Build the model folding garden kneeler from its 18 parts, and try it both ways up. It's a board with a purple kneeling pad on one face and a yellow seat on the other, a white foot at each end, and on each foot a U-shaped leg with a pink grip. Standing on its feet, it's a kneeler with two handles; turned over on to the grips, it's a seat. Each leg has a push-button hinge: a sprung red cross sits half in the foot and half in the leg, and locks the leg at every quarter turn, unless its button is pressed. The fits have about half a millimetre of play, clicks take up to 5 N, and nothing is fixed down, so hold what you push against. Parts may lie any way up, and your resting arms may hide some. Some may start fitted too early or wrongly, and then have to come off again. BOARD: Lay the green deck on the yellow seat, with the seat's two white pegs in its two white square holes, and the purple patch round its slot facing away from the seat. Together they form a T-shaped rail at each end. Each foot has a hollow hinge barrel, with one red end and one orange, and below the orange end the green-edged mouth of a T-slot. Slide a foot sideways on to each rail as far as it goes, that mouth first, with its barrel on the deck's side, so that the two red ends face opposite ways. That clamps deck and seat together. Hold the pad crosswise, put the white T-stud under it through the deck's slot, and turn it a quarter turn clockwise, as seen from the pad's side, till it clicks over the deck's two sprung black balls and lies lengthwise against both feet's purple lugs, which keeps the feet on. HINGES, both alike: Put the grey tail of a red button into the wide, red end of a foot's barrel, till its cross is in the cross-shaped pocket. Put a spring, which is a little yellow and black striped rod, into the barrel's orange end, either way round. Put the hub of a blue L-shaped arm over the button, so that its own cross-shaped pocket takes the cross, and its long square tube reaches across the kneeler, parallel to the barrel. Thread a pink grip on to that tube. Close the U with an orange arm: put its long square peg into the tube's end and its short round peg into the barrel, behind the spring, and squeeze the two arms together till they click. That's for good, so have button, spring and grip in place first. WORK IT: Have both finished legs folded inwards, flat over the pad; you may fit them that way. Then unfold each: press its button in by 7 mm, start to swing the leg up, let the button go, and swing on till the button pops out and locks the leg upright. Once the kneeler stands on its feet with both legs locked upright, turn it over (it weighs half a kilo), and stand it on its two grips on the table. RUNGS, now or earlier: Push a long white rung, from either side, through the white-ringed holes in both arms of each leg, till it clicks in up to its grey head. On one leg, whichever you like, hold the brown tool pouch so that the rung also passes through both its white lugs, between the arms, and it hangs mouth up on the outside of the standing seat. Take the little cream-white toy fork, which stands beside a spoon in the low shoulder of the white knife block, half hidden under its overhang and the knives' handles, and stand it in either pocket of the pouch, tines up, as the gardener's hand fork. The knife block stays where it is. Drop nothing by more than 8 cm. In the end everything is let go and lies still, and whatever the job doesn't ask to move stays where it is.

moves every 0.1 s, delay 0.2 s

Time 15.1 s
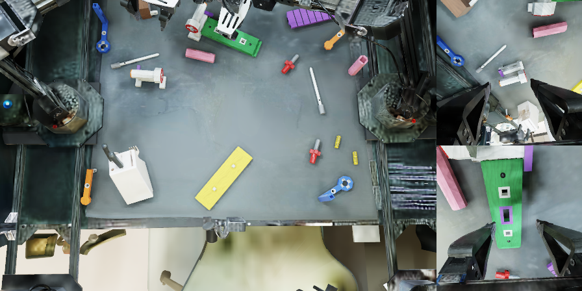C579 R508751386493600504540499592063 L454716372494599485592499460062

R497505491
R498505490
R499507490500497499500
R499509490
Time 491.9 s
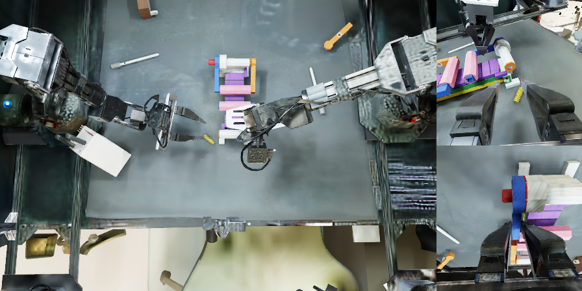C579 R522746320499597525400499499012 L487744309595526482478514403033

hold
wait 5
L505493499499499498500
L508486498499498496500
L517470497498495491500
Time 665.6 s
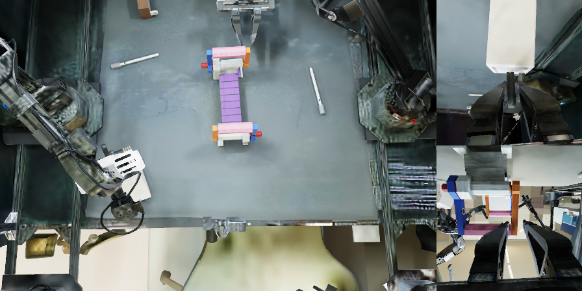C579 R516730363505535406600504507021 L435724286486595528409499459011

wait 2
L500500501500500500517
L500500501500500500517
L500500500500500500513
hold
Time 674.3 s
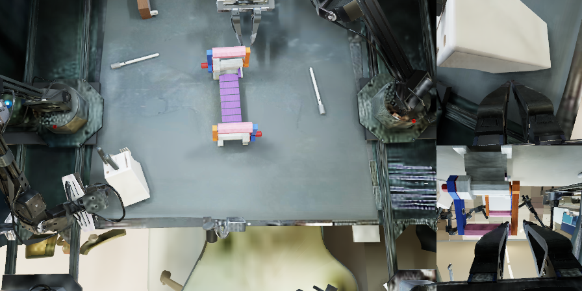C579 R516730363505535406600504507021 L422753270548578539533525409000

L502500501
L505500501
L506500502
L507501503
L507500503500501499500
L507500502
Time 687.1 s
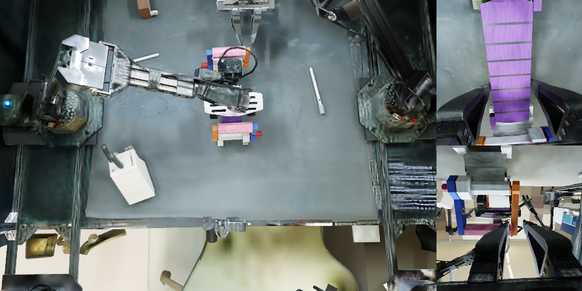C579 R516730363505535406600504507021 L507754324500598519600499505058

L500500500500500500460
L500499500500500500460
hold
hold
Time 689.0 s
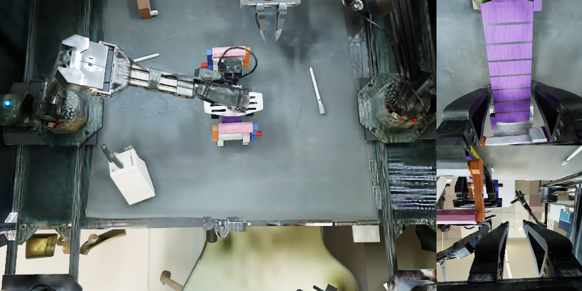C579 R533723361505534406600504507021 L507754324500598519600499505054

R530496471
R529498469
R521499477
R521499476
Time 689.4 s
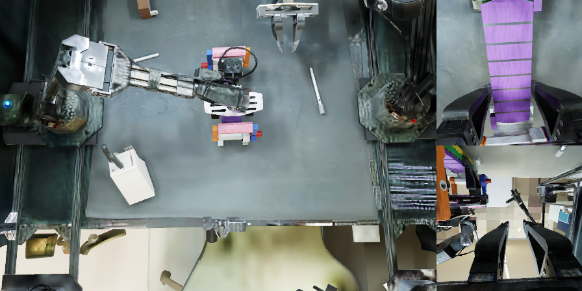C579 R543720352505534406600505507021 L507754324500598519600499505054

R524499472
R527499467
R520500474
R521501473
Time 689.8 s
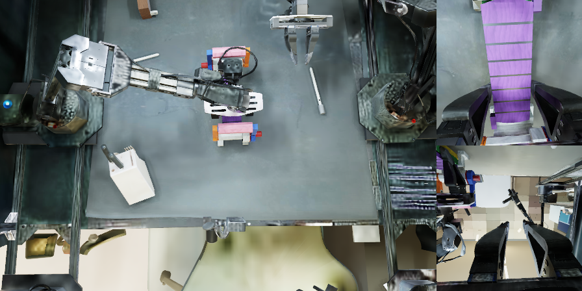C579 R551719344504535406600505506021 L507754324500598519600499505054

R523501469
R527501465
R520501473
R522504474501496498540
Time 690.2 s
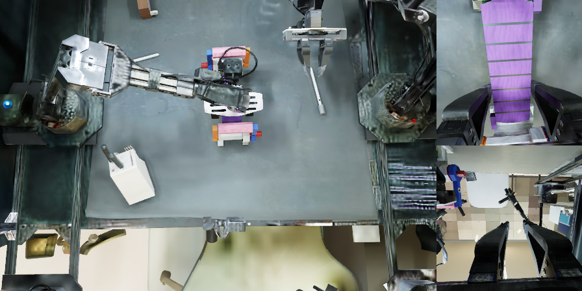C579 R559719335503535406600505505021 L507754324500598519600499505054

R527507472502494496540
R524507475502494496528
R524512483505490494509
R524518490508486492500
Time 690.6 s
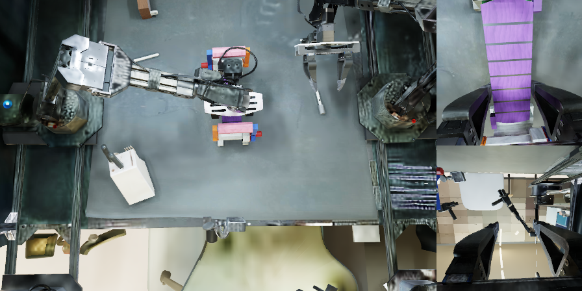C579 R566719326507538408600503509057 L507754324500598519600499505054

R526521495511483490500
R527521498512482490500
R526520501512482490500
R525519504513482490500
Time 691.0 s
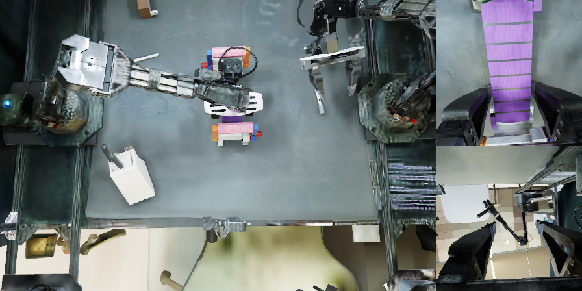C579 R574724324524547415597494524062 L507754324500598519600499505054

R525518508514482490500
R524517510514481491500
R521516512514481492500
R520514514514481492500
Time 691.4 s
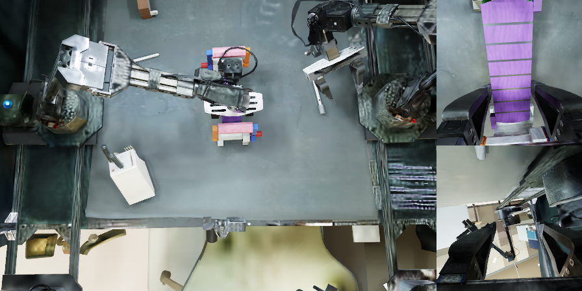C579 R582730326545557431589480541062 L507754324500598519600499505054

R518512517515481493500
R516511519515482493500
R513510521515481494500
R511509522515481494500
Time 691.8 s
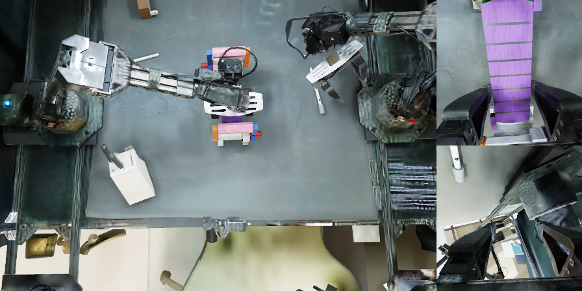C579 R588735331561564453577467555062 L507754324500598519600499505054

R508507524516481495500
R505506525516481496500
R502504525516481496500
R499502526516481497500
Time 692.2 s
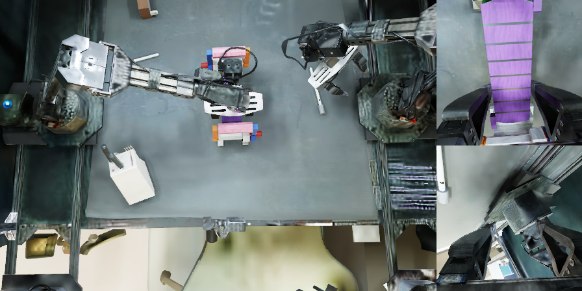C579 R591737339571567479562453563062 L507754324500598519600499505054

R495501526516481498500
R493499527516481498500
R489498526516480499500
R486497526516480499500
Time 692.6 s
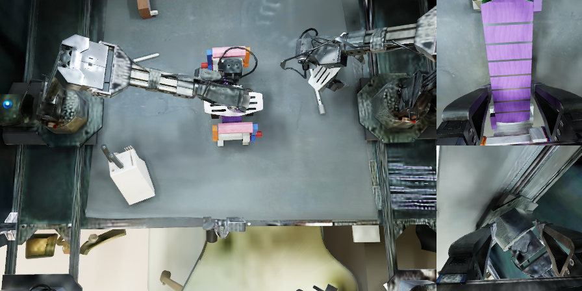C579 R591738348573568507547441565062 L507754324500598519600499505054

R482495524516480500500
R480494523516480501500
R476492522516480501500
R473491521515480502500
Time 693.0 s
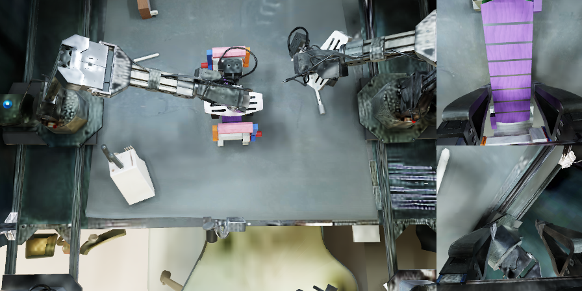C579 R586736356568565535533430564062 L507754324500598519600499505054

R471490518515480502500
R469489516515479503500
R466487513515479503500
R465486511515479504500
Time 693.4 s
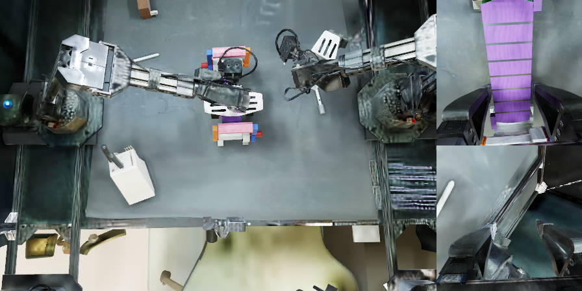C579 R578733362555559560522421558062 L507754324500598519600499505054

R463485508515479504500
R461484505514479505500
R462484501513480505500
R465485499512482504500
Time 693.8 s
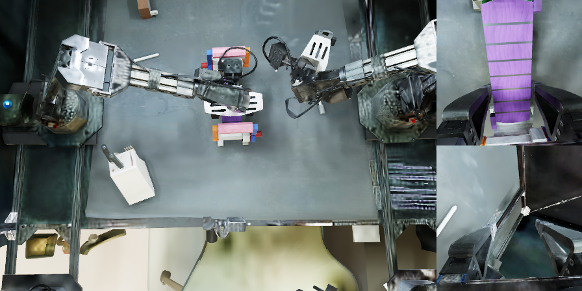C579 R567728366535551579513414549062 L507754324500598519600499505054

R470488497510485504500
R475490497508488503500
R479492497507490503500
R481493496506491503500
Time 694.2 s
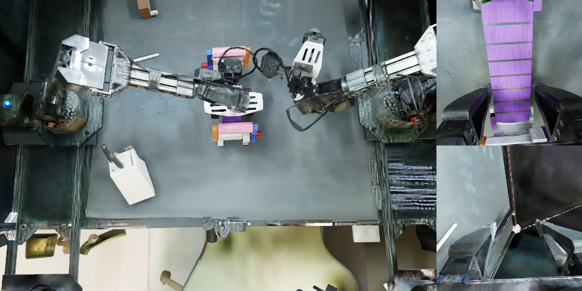C579 R558723365517543589508410542062 L507754324500598519600499505054

R484495496505493502500
R486495497504494502500
R487496497504495501500
R487496497504495502500
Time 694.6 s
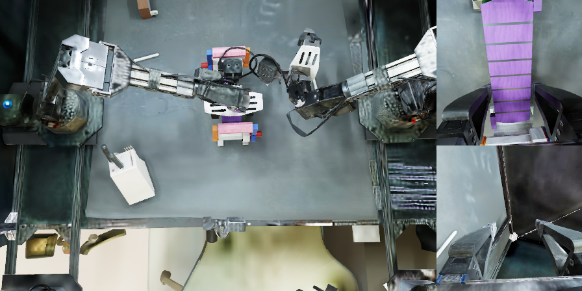C579 R553721364508539592507408538062 L507754324500598519600499505054

R488496497504495502500
R488497497504495501500
R490498497503496501500
R492499498503497501500
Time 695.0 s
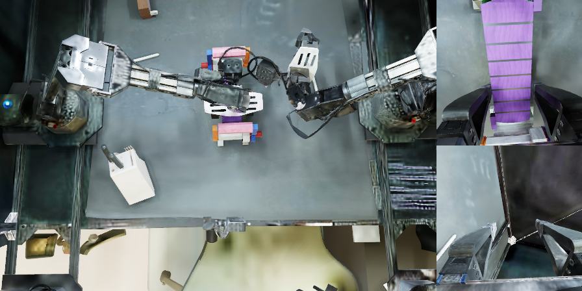C579 R551720364504537593507407537062 L507754324500598519600499505054

R493500499502498501500
R494500498502498500500
R494500498502498500500
R494500499
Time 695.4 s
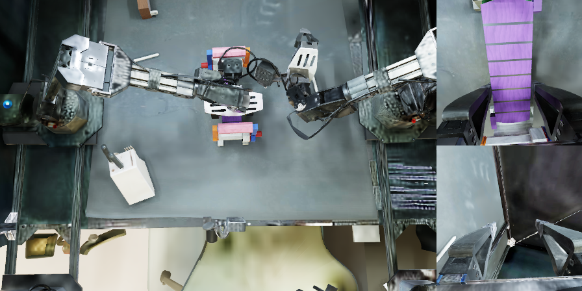C579 R550720364503536593507407536062 L507754324500598519600499505054

R495501499
R497500499
hold
hold
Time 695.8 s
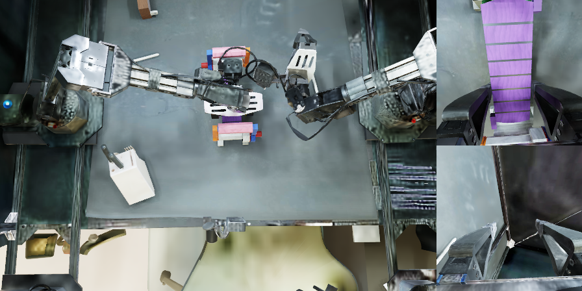C579 R549719363501535594507406535062 L507754324500598519600499505054

hold
hold
R488493494504493502500
R475486489507486504500
R478489489506488504500
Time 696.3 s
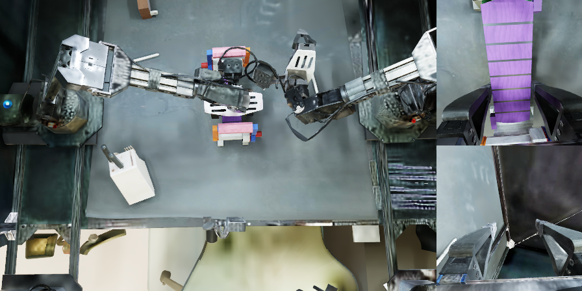C579 R548719363500534594507406534062 L507754324500598519600499505054

R477488487506487504500
R486492492504492502500
R492495495502495501500
R498499499
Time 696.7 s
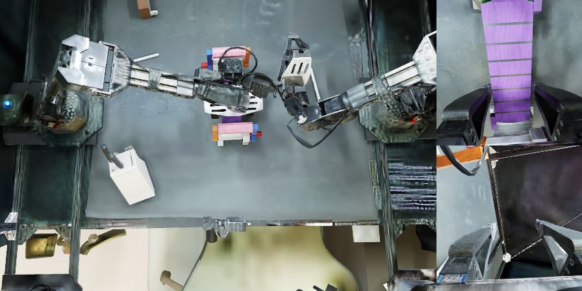C579 R540715359485527595506404528062 L507754324500598519600499505054

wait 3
R504499499
R508499499
R519500498
R530500498
R536500499
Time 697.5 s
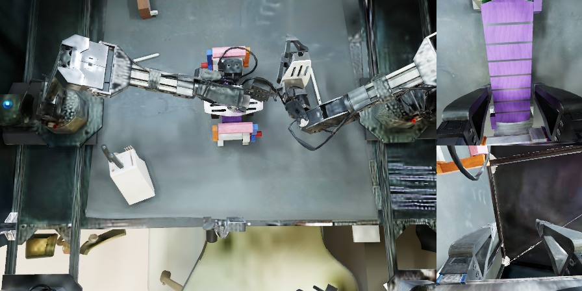C579 R540715358482526595506404527062 L507754324500598519600499505054

R538501499
R538501499
R535501499
R527501500
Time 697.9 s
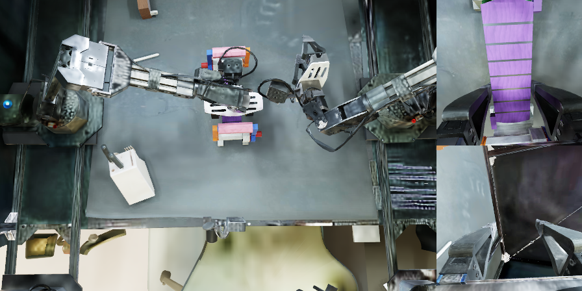C579 R551714357481525595507404527062 L507754324500598519600499505054

R523502501
R521503501
R519503501
R517502501
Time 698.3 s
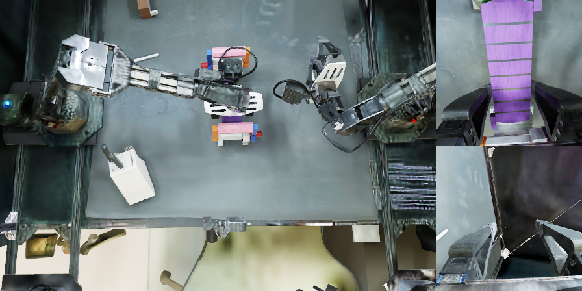C579 R559714356481525595507404527062 L507754324500598519600499505054

R514502501
R512502502
R511502502
R512502502
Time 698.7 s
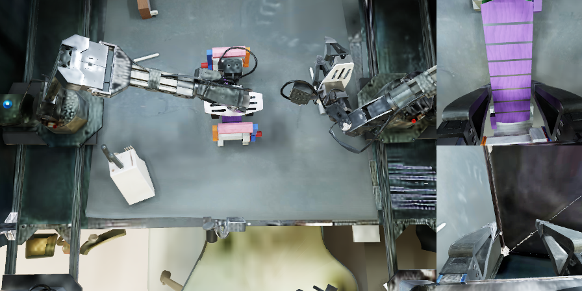C579 R563714356481525595507404527062 L507754324500598519600499505054

R512502501
R510503501
R508503502
R506502503
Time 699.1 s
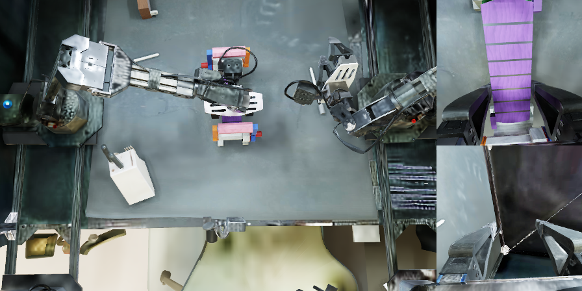C579 R565714356481525595507404527062 L507754324500598519600499505054

R506502503
R505503502
R505502502
R503501502
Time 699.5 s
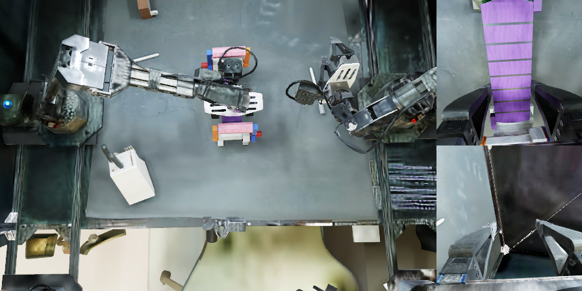C579 R566714356481525595507404527062 L507754324500598519600499505054

R503501501
hold
hold
hold
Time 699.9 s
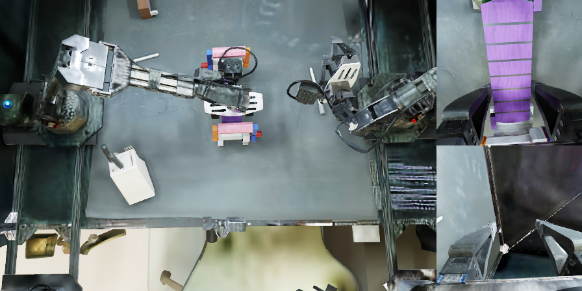C579 R567714356482525595506404527062 L507754324500598519600499505054

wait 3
L501494500
L500488500
L501476501500501499490
L502464501499502497490
L504458502495504490490
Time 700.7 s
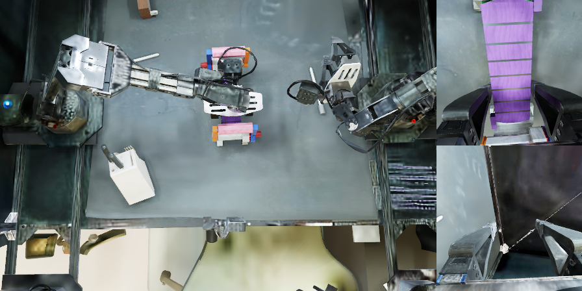C579 R567714356482525595506404527062 L506754324498598518600500506054

L506454503492506484490
L505459506489507480490
L502464508488508480490
L501466507488508479490
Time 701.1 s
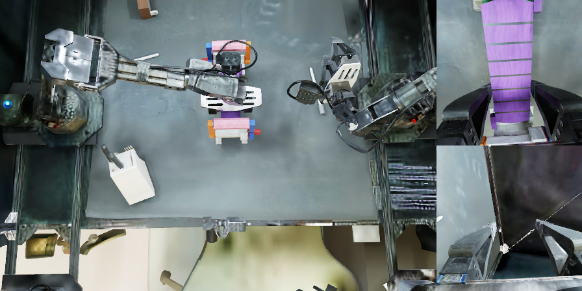C579 R567714356482525595506404527062 L506745324508599512600492500054

L501466506488508479490
L502466504488508479490
L502467505487508479490
L501467504487507479490
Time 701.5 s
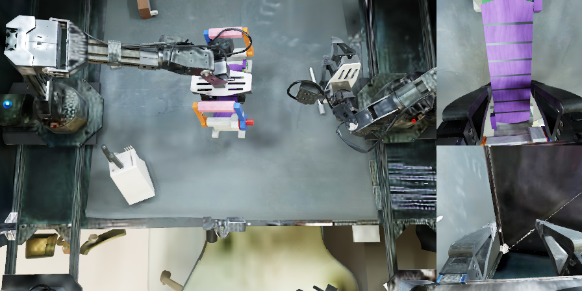C579 R567714356482525595506404527062 L506737326529595496595470491054

L502467505487507479490
L502466505487506479490
L502466504486506479490
L502466504486506479490
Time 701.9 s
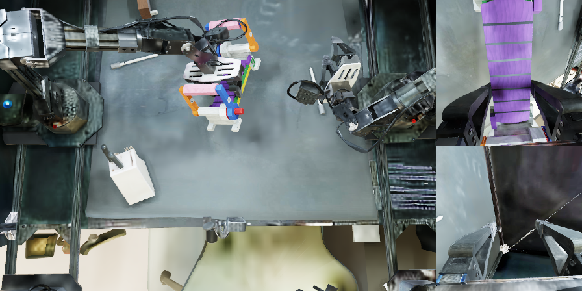C579 R567714356482525595506404527062 L505729328548585478585449486054

L502466504486506479490
L501466504486507480490
L500466504486507480490
L500465503486507480490
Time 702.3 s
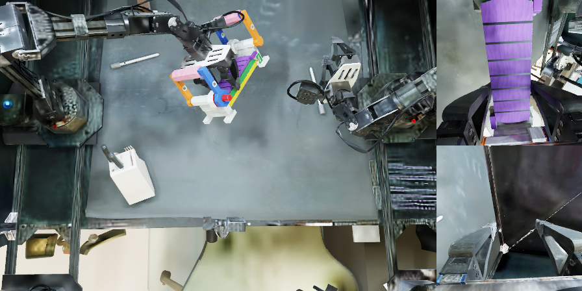C579 R567714356482525595506404527062 L505721330562568461569429486054

L501466503485507480490
L501467503485507480490
L500471503484508481490
L500472504485508481490
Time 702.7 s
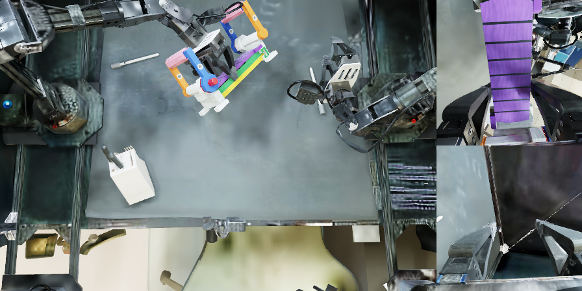C579 R567714356482525595506404527062 L504712332570547445550414491054

L500473504485508481490
L501470505485508480490
L502467506486508480490
L503471505488506483490
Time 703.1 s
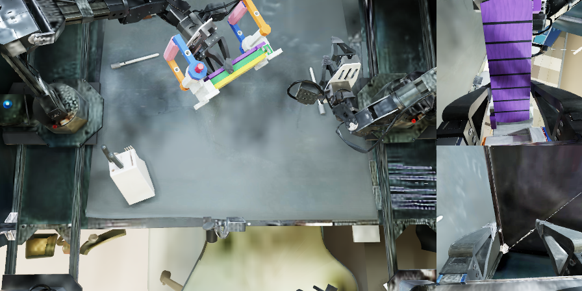C579 R567714356482525595506404527062 L502706333570523432532405500054

L503475505491504486490
L503482503495502490490
L503486503497500493490
L503488503498499495490
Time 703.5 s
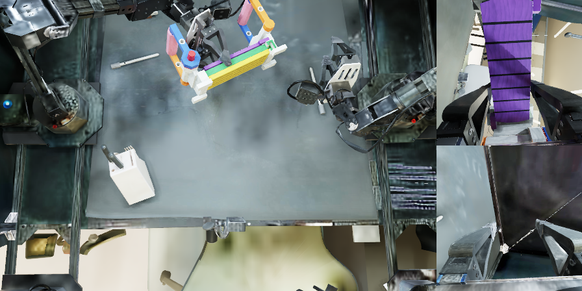C579 R567714356482525595506404527062 L502700334566505425518402509054

L503489503498499495490
L503489503498499495490
L503489503499499496490
L502491503499499497490
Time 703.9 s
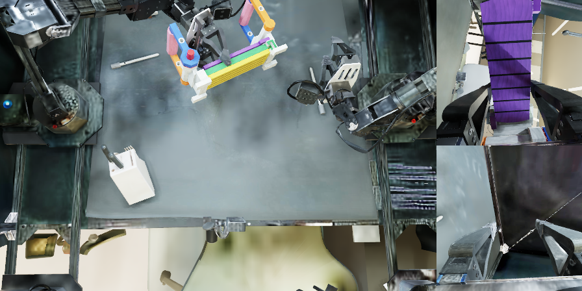C579 R567714356482525595506404527062 L502699334565503424516402510054

L501494501
L500497500
L500498500
hold
